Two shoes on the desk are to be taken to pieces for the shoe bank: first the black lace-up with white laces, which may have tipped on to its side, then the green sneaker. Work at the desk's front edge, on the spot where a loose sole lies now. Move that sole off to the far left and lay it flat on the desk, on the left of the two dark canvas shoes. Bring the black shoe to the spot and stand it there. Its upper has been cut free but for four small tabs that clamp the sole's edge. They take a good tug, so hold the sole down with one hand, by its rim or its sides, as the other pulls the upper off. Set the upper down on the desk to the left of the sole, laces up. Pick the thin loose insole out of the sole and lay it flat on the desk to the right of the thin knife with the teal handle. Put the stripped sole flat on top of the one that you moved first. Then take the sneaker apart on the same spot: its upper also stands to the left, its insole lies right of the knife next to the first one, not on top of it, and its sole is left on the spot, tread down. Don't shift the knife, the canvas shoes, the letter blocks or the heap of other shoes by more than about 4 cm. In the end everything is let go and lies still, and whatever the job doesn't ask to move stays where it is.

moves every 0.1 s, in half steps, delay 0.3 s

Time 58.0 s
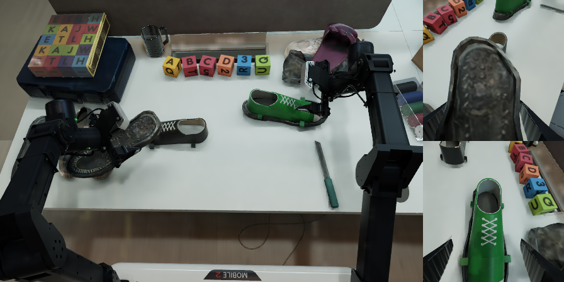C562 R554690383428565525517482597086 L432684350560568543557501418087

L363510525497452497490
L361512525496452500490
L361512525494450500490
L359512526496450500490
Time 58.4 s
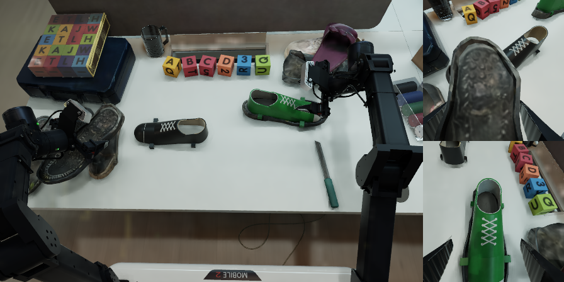C562 R554690383428565525517482597086 L406683354546567559579501438087

L357512525496448500490
L356520523495450498490
L358524522495452498490
R494508502 L361542521496460500490
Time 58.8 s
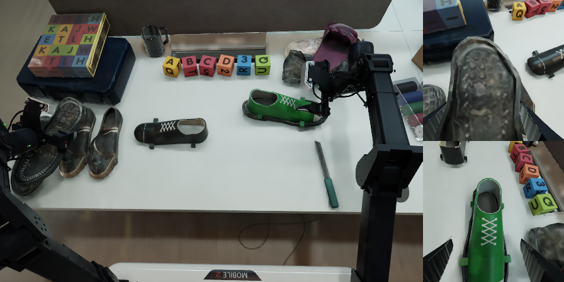C562 R554690383428565525517482597086 L379684359526567570594500465087

R488518503497498499500 L366556521496468500490
R473536507496496500500 L401576513496478500490
R461558510493496499500 L435590505496486502490
R459566511493498499500 L467586505496492502490
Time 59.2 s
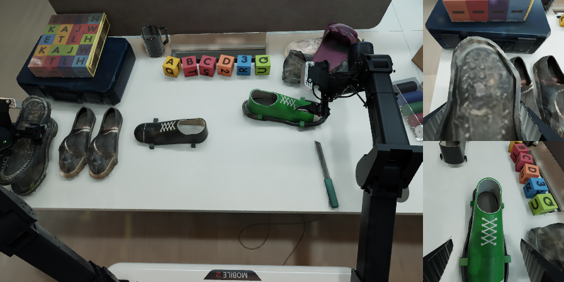C562 R553690384428565525517481597086 L353688364507568573600499491087

R462558512495500498500 L486582504
R467548514 L493562499
R467546514 L494544500
R472542512 L492526501
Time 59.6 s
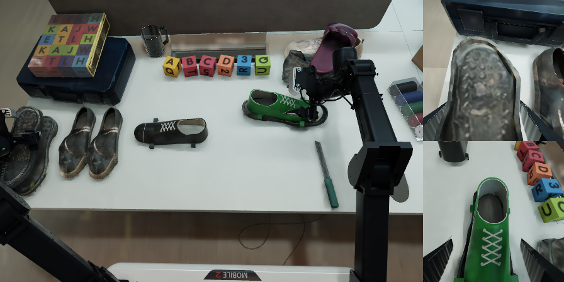C562 R546698385427565521514483598086 L342703365502568573600499498087

R480536510 L493518499
R492526508 L494516496498496501514
R500520504 L494516496
R503514501 L494514496
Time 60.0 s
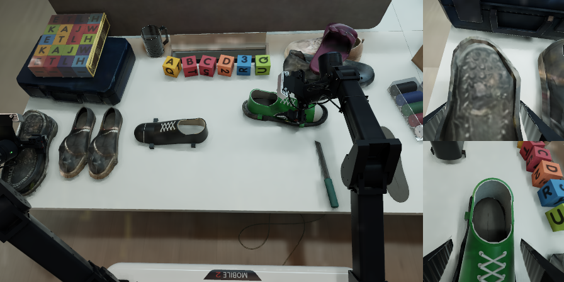C562 R540703387427565521513483598086 L343708365502568573600499497087

R503514501 L496514495
R503514501 L498516494495496498500
R503512501497502497460 L498514494495496498500
R501510502497502497460 L498512496
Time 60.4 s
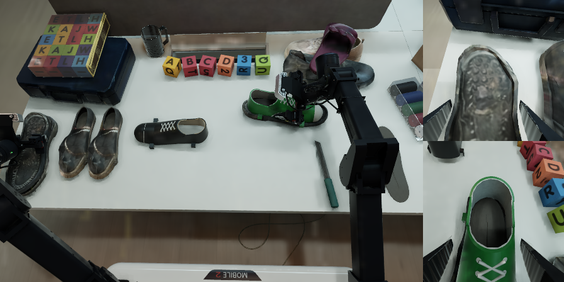C562 R539705387427565521514483598086 L342708366502567574600500498087

R500506500497500499460 L498510496
R500506496497500499460 L498508496
R498506496497500499460 L498504496
R498506496497500499460 L499504498
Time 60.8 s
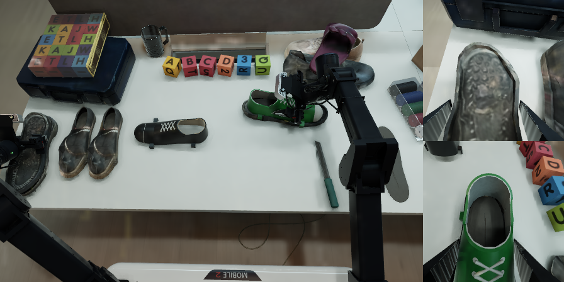C562 R539705388428566522514483598068 L342709365501568574600499499087

R500504496 L497494499
R501504497 L497482499
R501504497 L498468501
R499504498 L498456501
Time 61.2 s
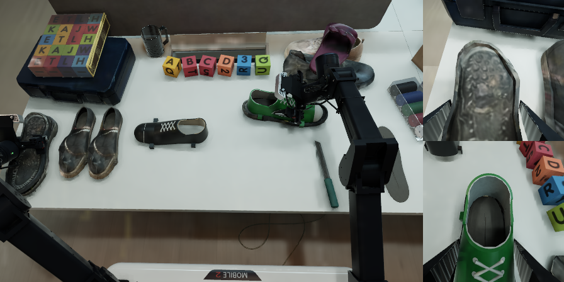C562 R539705388428566522514483598068 L342709365501568573600499499087

R500492496 L501430502
R501480493 L502410504
R503456486 L503400503
R503430481 L507402501
